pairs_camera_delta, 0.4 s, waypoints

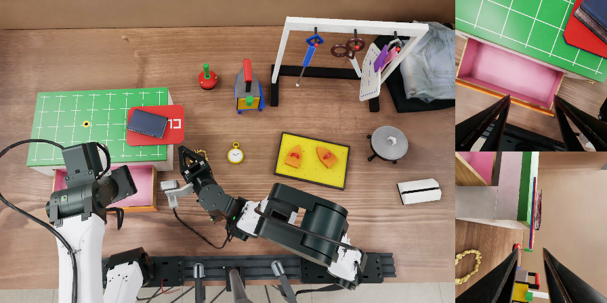R -112 5 830, -54 -75 37, -7 -40 -91, 35. L -271 79 779, -11 -3 99, 93 -37 10, 65. Camera 903, 0 -32 -95

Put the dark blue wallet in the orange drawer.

R: rotation rx=+0.0 ry=+0.1 rz=+0.0 grip=-1 | L: position x=+18 y=-77 z=-11 rotation rx=+0.8 ry=-8.9 rz=-23.0 grip=+13
